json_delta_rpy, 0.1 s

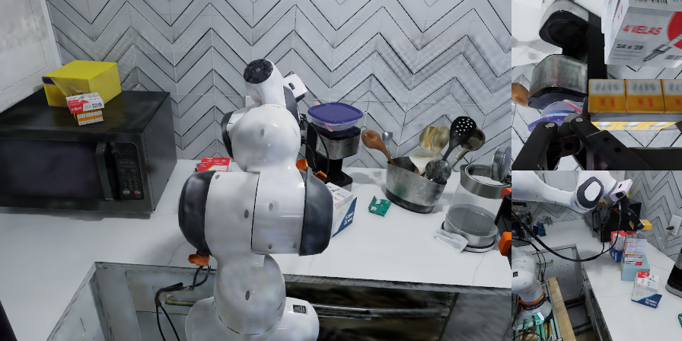R 567 -128 344, 64 -30 -71, 42 91 1, 74. Camera -502 21 835, 86 -5 -51, -5 -100 1

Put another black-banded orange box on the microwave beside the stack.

{"arm": {"position": {"x": 9.2, "y": 26.5, "z": 5.9}, "rotation": {"roll": -0.1, "pitch": -0.2, "yaw": 3.2}, "grip": 0.39}}
